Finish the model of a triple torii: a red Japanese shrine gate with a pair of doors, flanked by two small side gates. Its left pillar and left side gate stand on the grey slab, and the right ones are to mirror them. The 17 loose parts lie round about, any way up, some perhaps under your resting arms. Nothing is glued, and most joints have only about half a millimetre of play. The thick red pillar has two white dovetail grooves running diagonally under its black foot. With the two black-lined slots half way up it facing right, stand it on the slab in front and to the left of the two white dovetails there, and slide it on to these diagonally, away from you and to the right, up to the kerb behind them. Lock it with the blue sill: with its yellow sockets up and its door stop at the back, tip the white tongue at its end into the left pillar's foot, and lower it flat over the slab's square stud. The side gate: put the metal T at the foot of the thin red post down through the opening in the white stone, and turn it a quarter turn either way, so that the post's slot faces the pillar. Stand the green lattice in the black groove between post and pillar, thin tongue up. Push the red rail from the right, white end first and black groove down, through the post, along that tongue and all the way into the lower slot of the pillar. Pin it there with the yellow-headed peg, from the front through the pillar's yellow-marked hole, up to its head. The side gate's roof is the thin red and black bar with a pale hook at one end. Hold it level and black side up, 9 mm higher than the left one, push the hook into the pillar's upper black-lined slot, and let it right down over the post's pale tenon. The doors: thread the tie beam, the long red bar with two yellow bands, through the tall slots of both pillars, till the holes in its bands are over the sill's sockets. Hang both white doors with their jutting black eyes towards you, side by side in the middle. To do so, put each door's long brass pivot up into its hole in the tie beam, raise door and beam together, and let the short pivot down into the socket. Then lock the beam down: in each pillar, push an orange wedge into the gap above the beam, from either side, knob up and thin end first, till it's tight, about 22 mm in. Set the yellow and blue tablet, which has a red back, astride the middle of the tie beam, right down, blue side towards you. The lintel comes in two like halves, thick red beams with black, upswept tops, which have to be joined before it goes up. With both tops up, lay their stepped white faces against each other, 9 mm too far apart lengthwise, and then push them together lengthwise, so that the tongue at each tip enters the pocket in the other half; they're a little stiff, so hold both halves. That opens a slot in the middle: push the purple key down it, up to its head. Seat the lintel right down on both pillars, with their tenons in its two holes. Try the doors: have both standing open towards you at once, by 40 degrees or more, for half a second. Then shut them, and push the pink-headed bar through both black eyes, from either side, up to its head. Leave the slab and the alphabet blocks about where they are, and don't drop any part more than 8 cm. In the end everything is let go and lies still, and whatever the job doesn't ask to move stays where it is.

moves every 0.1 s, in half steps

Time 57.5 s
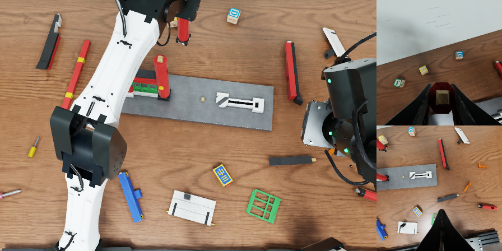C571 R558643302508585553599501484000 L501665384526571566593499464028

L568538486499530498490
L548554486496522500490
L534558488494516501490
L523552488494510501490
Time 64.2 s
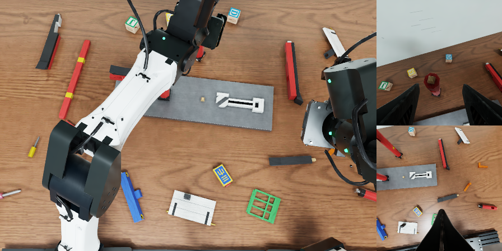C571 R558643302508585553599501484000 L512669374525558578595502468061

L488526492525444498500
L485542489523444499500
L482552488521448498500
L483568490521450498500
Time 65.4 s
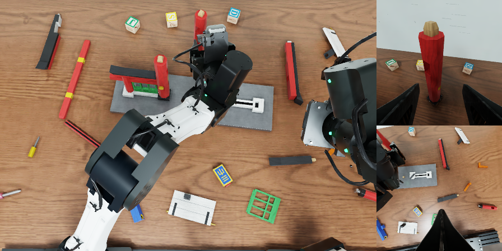C571 R558643302508585553599501484000 L513691372485530594599498516061

L491578489502480504500
L492578486498484505500
L493568490500486504500
L496560491502486504500
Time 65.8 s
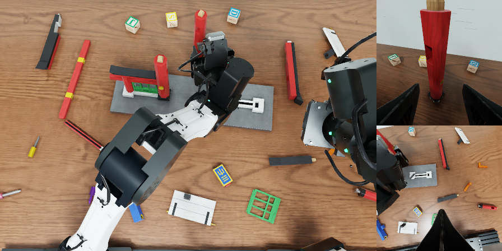C571 R558643302508585553599501484000 L512697371480528594598498521061

L496560491500488504500
L498558490501488502500
L499554492501488502500
L499548492501490502500
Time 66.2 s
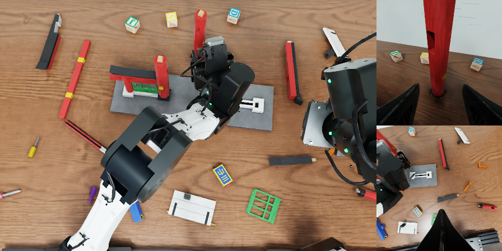C571 R558643302508585553599501484000 L512701371477528593597499524061

L501542493501492502500
L502534495501494502500
L500532496501494502500
L502534495499494503500
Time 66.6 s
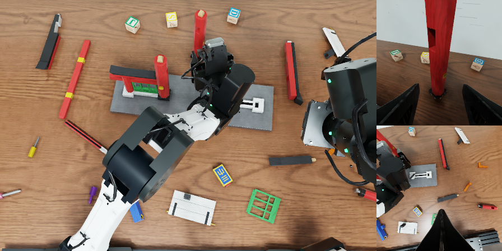C571 R558643302508585553599501484000 L512701371476527593597498525061

L501536493499494503500
L502528495
L502512499
L502496504
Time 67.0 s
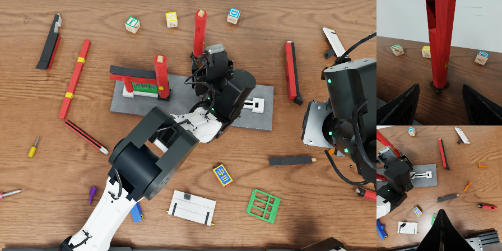C571 R558643302508585553599501484000 L512706369474527593596501527061

L502492504
L501496502
hold
hold
L494508516
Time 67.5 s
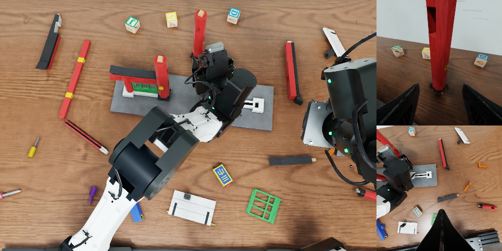C571 R558643302508585553599501484000 L512705370473527593596499528061

L487516530
L487526536
L482530538495502504500
L483526536493504505500
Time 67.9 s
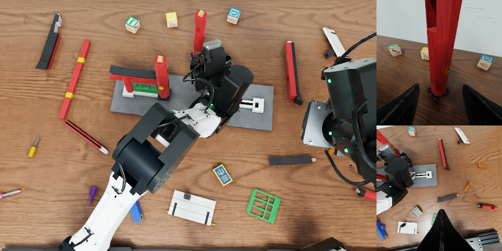C571 R558643302508585553599501484000 L511708374472526593596498529061

L490518528495506504500
L495514524495506504500
L496514521495506504500
L494516522495504504500
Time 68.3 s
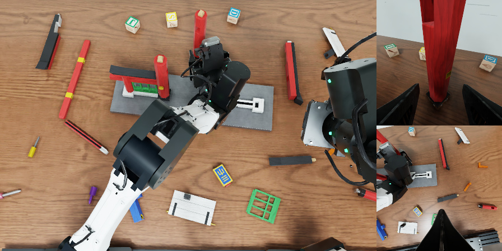C571 R558643302508585553599501484000 L510710377473526593596498529061

L493516518495504504500
L491516519495504504500
L491514519495504504500
L492510517497504503500
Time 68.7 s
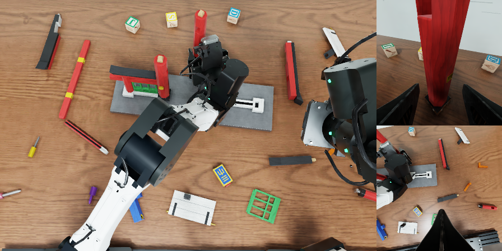C571 R558643302508585553599501484000 L510711379472526592596498529061

L495508513497504503500
L495506509495506504500
L497506508495506504500
L495506509495504504500
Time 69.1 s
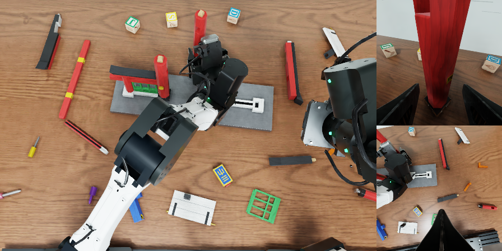C571 R558643302508585553599501484000 L510711380473526593596498528061

L494506507497504503500
L494504507
L497506503
L500504500
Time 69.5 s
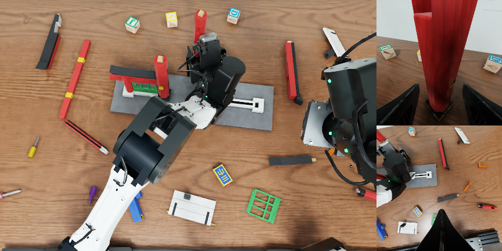C571 R558643302508585553599501484000 L509711381474527593596500527061

L502504499
L499504498
hold
hold
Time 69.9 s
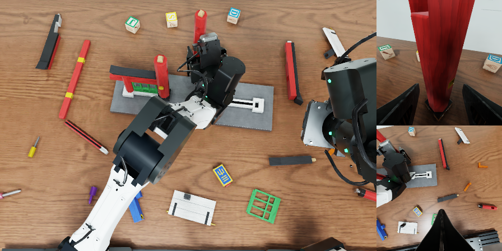C571 R558643302508585553599501484000 L509712381474527593596500527061

L499504498
hold
hold
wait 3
L499500498500500500460
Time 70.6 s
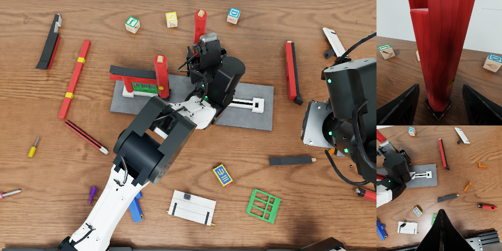C571 R558643302508585553599501484000 L509712381474527593596500527051

L499500498500500500460
L499500498498500501476
L499500498498500501488
L499500498500500500488
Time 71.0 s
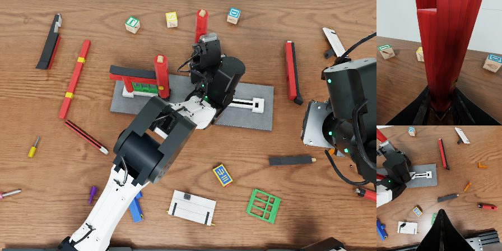C571 R558643302508585553599501484000 L509712381474527593596500527028

L499500498500500500488
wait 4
L503486497
L504472494
L506448484500508500490
L508424473500514500490
L511420460502530499490
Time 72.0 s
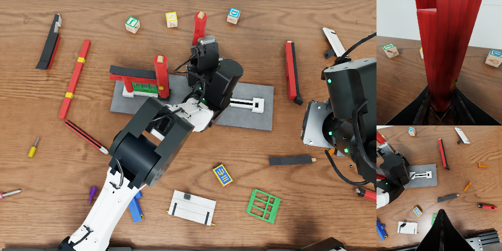C571 R558643302508585553599501484000 L507711377477530592597503524028

L516418456505542496490
L526424454508550494490
L533434451507556495490
L533444449506556498490
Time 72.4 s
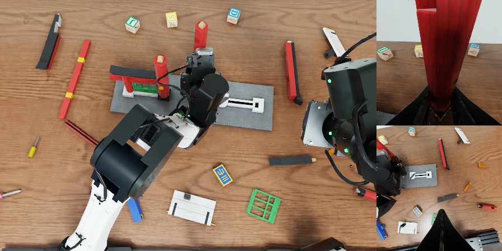C571 R558643302508585553599501484000 L508708367499531595600502501028

L529446451506558498490
L528442453507556495490
L529440455508556494490
L532438452510556493490
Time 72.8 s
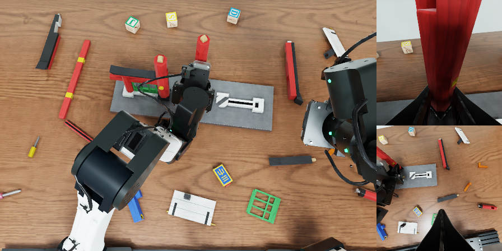C571 R558643302508585553599501484000 L509707358523533592597501476028

L532440447510558493490
L533442445510558493490
L532442443510560493490
L531442445512558493490
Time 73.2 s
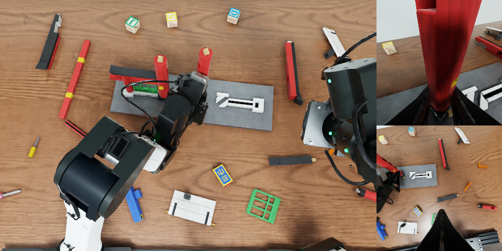C571 R558643302508585553599501484000 L510706348545534583588500452028

L531444445512556493490
L533450449510550493490
L529448455512546493490
L525454463512540493490
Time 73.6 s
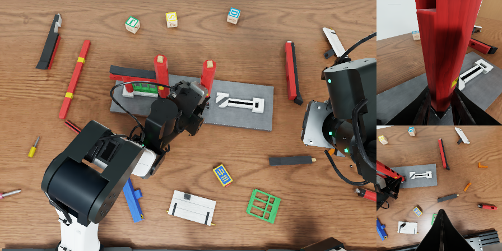C571 R558643302508585553599501484000 L513706340562534570575498434028

L523462468512536493490
L523468477512530493490
L520474485512524493490
L518482490510518493490
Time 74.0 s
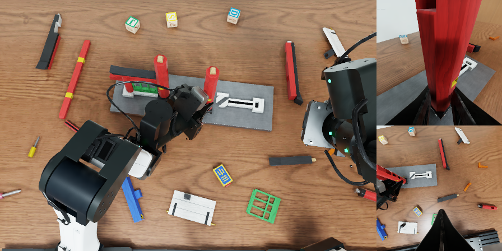C571 R558643302508585553599501484000 L515704337572530563567498425028

L512494493507514497490
L508506494504510498490
L507506497504508498490
L508506499504508498490
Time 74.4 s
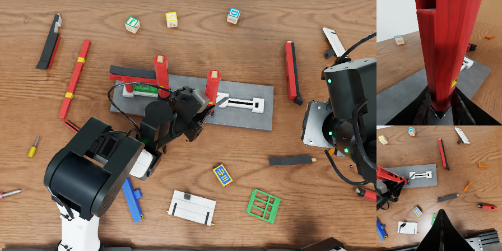C571 R558643302508585553599501484000 L516706336574529561564498423028

L507502501504506498490
L507494501506506498490
L506488504506506498490
L506486504506504498490
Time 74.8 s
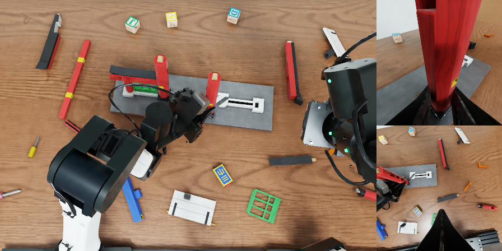C571 R558643302508585553599501484000 L516708335575530560563497422028

L506486504506504498490
L504486505506504498490
L504488505506504498490
L504488505
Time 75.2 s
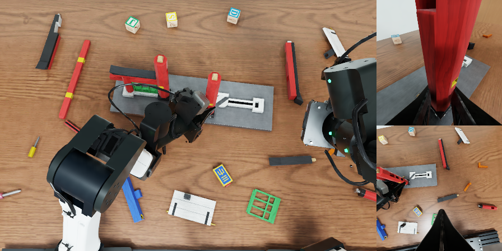C571 R558643302508585553599501484000 L516707335575529559562498422028

L504492505
L504492505
L502492506
L502494506
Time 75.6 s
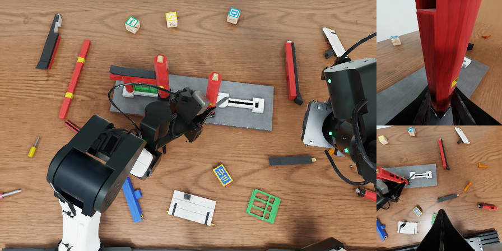C571 R558643302508585553599501484000 L517706335576528559561498421028

L502494506
L500498504
hold
hold
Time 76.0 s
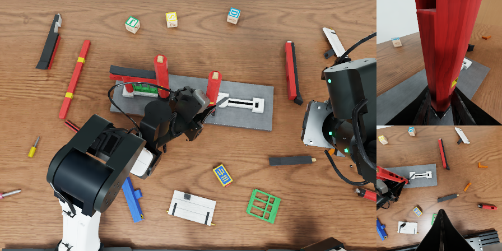C571 R558643302508585553599501484000 L517706336576528559561499421028

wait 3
L504504500
L506508499
L509512501
L509514501
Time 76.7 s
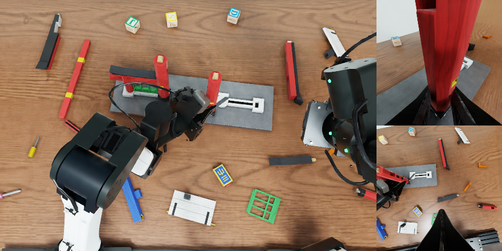C571 R558643302508585553599501484000 L517707337576527559561499421028

L512510503
L512504503
L510502502
L508502499
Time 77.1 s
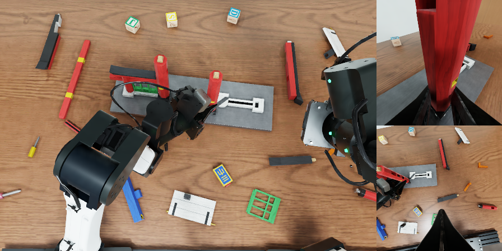C571 R558643302508585553599501484000 L517708338576527559561499421028

L508502499
L507502497
L506502498
L504502498
hold
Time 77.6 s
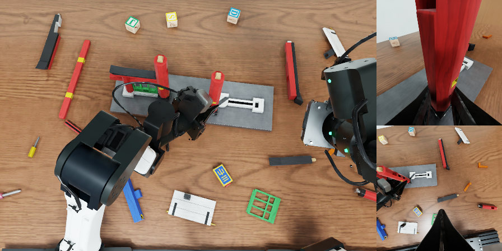C571 R558643302508585553599501484000 L518708337576527559561499421028

hold
hold
hold
L503500501
L508500503
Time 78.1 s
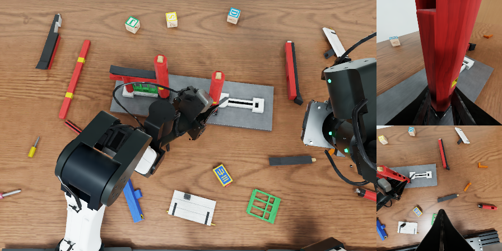C571 R558643302508585553599501484000 L519708337576527559561499421028

L508500503
L508500503
L503502503
L503502501
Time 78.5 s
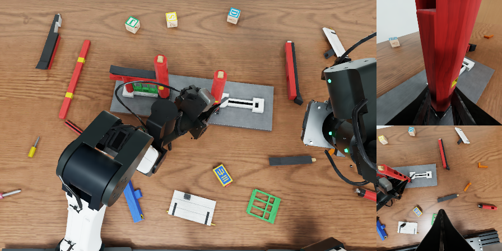C571 R558643302508585553599501484000 L520708338576527559562499421028

hold
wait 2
L505502502
L507500506500498500490
L509500507
